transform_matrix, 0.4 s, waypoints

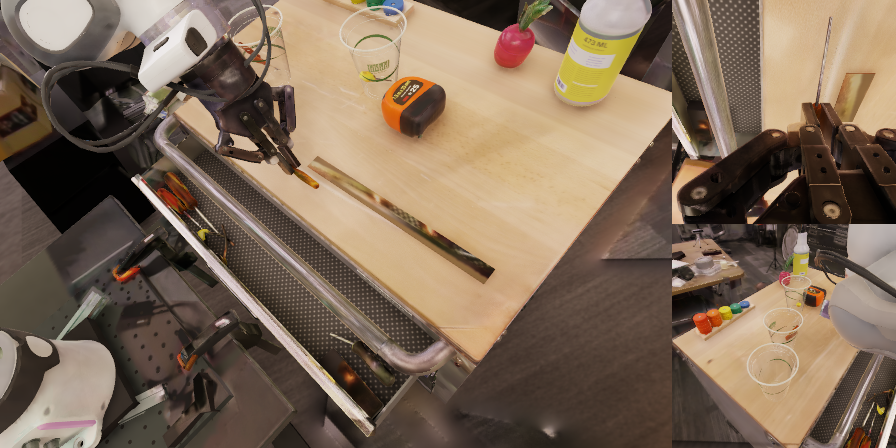R 436 -32 45, 3 -46 -89, 100 6 0, 9. Camera 320 -372 451, 20 46 -86, 71 -68 -20
matrix: -0.059 0.998 0.026 0.436 0.883 0.065 -0.465 -0.032 -0.465 -0.004 -0.885 0.045; gripper: 0.009

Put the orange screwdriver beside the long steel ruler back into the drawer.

matrix: -0.060 0.998 0.029 0.432 0.883 0.067 -0.465 -0.033 -0.466 -0.002 -0.885 0.045; gripper: 0.000
